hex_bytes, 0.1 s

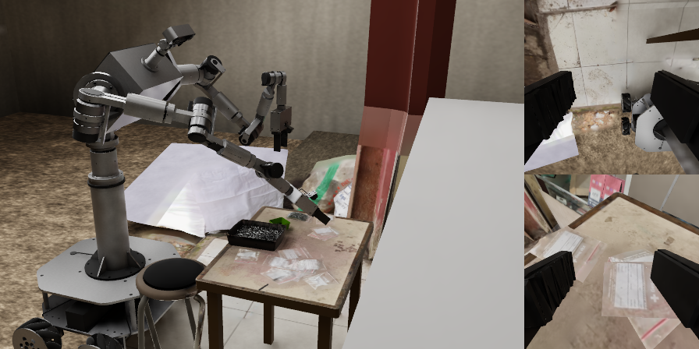R 206 793 1747, 69 67 26, 36 0 -93, 70. L 80 680 2220, -1 100 -2, -38 -2 -93, 72. Camera 848, 0 34 94, 100 0 0

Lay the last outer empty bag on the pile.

81D7F97F67FC807804000800800800800800800012
